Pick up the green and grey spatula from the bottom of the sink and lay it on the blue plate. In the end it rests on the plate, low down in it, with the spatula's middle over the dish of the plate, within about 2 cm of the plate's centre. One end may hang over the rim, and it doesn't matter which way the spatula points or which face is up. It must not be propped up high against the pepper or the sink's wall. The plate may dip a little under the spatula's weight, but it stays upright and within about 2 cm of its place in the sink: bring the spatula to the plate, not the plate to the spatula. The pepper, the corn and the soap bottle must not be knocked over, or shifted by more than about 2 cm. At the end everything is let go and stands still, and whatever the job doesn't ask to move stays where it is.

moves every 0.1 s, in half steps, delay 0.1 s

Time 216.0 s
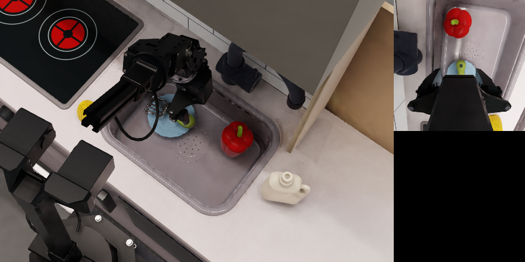C570 R494700337508600498550498586055

hold
hold
hold
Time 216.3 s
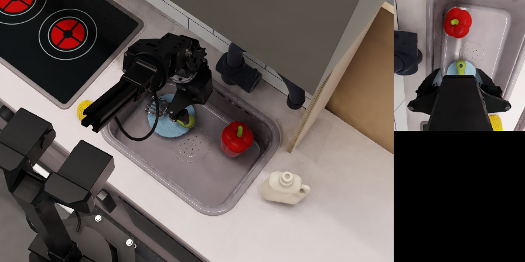C570 R494700337508600498550498586055

done
